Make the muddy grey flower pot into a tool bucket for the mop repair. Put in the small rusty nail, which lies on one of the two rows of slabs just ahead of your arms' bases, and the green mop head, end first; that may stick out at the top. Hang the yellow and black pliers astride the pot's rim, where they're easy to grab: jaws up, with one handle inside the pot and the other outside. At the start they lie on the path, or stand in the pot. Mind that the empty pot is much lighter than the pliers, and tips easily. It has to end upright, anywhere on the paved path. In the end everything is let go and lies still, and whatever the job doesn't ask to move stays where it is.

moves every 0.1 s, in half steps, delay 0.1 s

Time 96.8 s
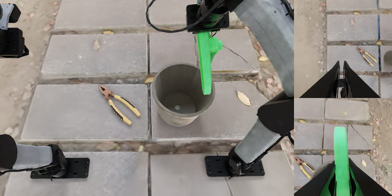C562 R539601365512581558599487498023 L412607343499588547600501501013

R494448515538524512490
R494452513536522511490
R488452511536520511490
R488452511536520511490
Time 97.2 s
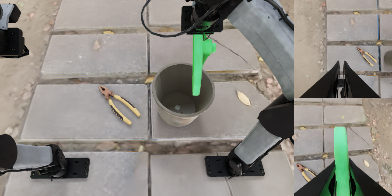C562 R537601364516577562599489489023 L412607343499588547600501501013

R489452512535520513490
R496450512534516511490
R501450513529512511490
R505450513526510511490
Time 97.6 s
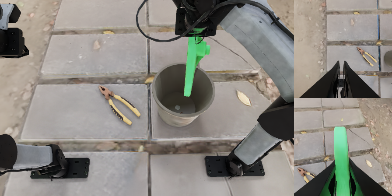C562 R535601364519573565598490483023 L412607343499588547600501501013

R504448512525508510490
R503450510523506509490
R503450510523506509490
R503456510519504508490
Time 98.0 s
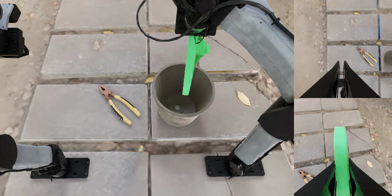C562 R536599365519571568598492481023 L412607343499588547600501501013

R501468508515502506490
R498482506508502503490
R497492505
R496500502
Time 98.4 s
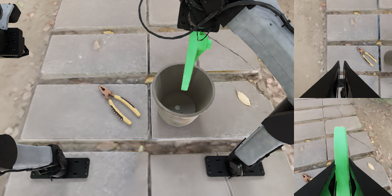C562 R536594366518566573598496479023 L412607343499588547600501501013

R497504500
R497510500
R497510500
R497510500
R497510500
R497508500
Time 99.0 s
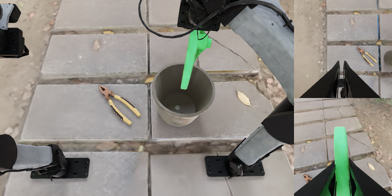C562 R536593366518566573598497479023 L412607343499588547600501501013

R498506499
hold
hold
hold
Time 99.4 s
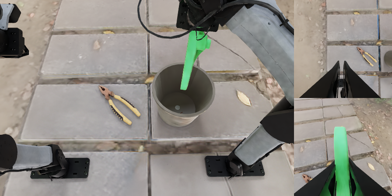C562 R536594366519567572598496479023 L412607343499588547600501501013

hold
hold
R497512493507500500490
R494526484514500498490
R494540474523500495490
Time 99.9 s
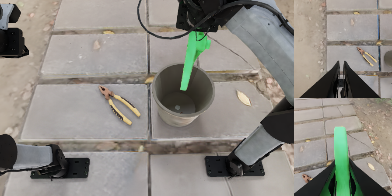C562 R535598365519567572598494480023 L412607343499588547600501501013

R495534472534502497490
R498526474544504500490
R499524477550506501490
R500530476549506503490
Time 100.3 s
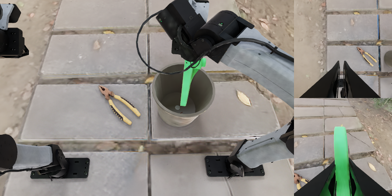C562 R534609357520557579598489483023 L412607343499588547600501501013

R498534474550506506490
R502538477541506507490
R505536479535506510490
R507516490526506511490
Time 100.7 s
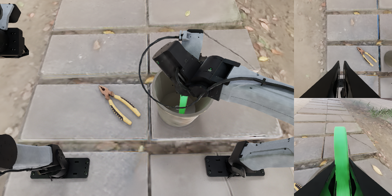C562 R533620351520544587598489483023 L412607343499588547600501501013

R510514497519506511490
R509514501515506510490
R510522500510504507490
R511524498507504505490
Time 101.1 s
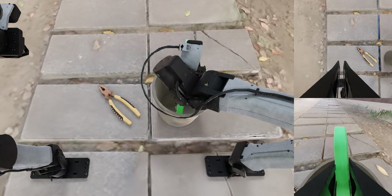C562 R533625350519541589598493482023 L412607343499588547600501501013

R511512498507504505490
R508508499507504505490
R507510497507504505490
R508514496506504502490
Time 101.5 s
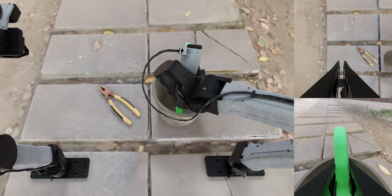C562 R533627350519541589598494482023 L412607343499588547600501501013

R509518494506502502490
R511518495506504502490
R510516497506504502490
R508508499506504502490
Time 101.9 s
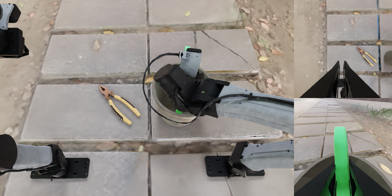C562 R533630349519540590598495482023 L412607343499588547600501501013

R508504499
R508504499
R510504500
R511504498
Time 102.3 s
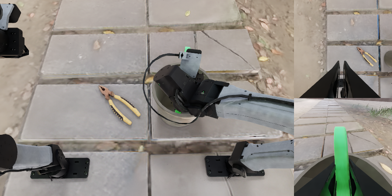C562 R533630349518540590598496482023 L412607343499588547600501501013

R511504498
R508502499
R506496499
R503496500
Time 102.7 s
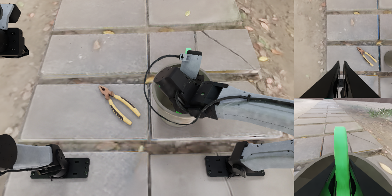C562 R534631349520539590598495481023 L412607343499588547600501501013

R503496500
hold
hold
hold
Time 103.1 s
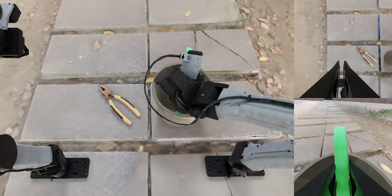C562 R534630349520538590598495480023 L412607343499588547600501501013

hold
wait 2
R500502500498500499528
R500502500498500499528
R500502500498500499524
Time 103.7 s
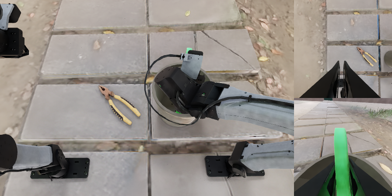C562 R535630349520538590598495480050 L412607343499588547600501501013

hold
hold
hold
L512518504493494495540
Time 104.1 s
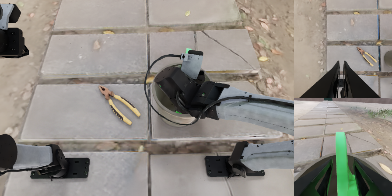C562 R535630349520538590598496480050 L412607343499588547600501501013

L525536506487490491540
R494490484 L537556509478482487527
R491480467 L544568514472478485507
R487468452 L543572516470472486500
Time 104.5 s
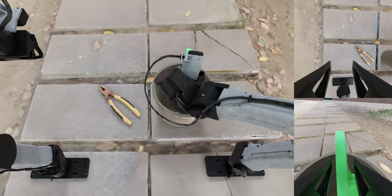C562 R533629346519539590598495482050 L419615344504593536600493506057

R492460445 L541572514470470486500
R514454456490498500500 L541570512472468488500
R534450470477494501500 L542568510473468490500
R558454487467492501500 L545570510473468490500
